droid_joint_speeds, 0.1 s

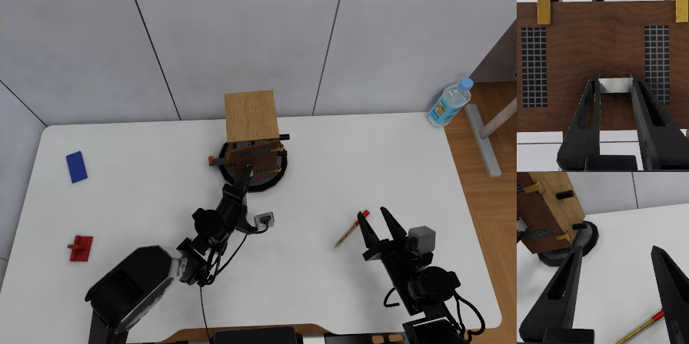R joints 10 71 -6 -62 6 16, 286 -259 179, 96 27 -7, 24 -93 -28, 56. L joints -44 123 -49 -76 15 91, 417 -2 134, 88 -47 -1, -1 1 -100, 26. Camera 72 -12 879, 42 -1 -91, -5 -100 -1

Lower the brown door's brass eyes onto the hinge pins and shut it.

[0.00, 0.00, 0.00, 0.00, 0.00, 0.00, 0.41, 0.21, 0.02, -0.04, -0.03, -0.51, 0.01, 1.00]
